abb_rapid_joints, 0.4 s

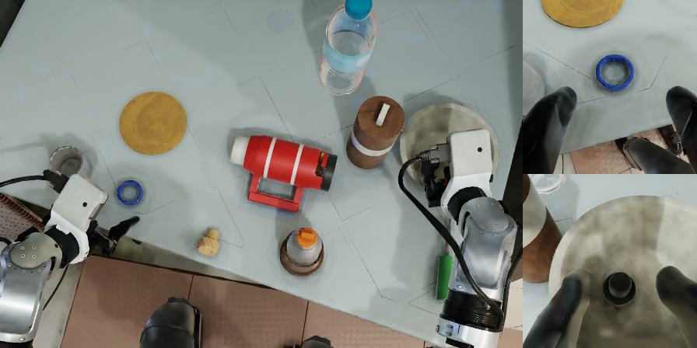R joints -38 -36 1 25 12 47 32, 420 -228 54, 77 24 -60, 29 -96 -1, 40. L joints 2 37 9 -24 -20 59 -34, 287 208 43, 66 -33 -67, -45 -89 0, 61. Camera 87 -28 937, 30 4 -95, 15 -99 0
T_ROB_R: MoveAbsJ [-37.6,-36.3,0.5,25.0,12.0,46.6,31.8], vmax, fine, tool0;
T_ROB_R: g_MoveTo 40.1;
T_ROB_L: MoveAbsJ [1.8,36.9,8.7,-24.1,-19.7,59.2,-33.7], vmax, fine, tool0;
T_ROB_L: g_MoveTo 60.8;

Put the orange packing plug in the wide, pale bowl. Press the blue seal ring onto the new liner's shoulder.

T_ROB_R: MoveAbsJ [-32.3,-43.9,-3.0,4.2,17.0,60.8,37.4], vmax, fine, tool0;
T_ROB_R: g_MoveTo 41.0;
T_ROB_L: g_MoveTo 60.4;
